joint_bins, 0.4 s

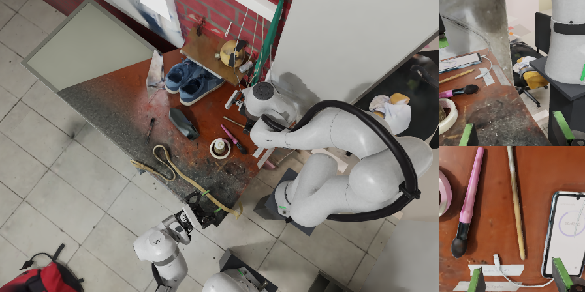R joints 12 -25 -40 -163 -25 141 -11, 322 -369 130, 0 0 -100, 13 -99 0, 70. L joints 81 41 -76 -158 -40 129 144, 265 -13 147, -33 -91 -24, -94 34 1, 77. Camera 215 40 1373, 13 -19 -97, -82 -58 1

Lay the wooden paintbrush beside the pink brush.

done
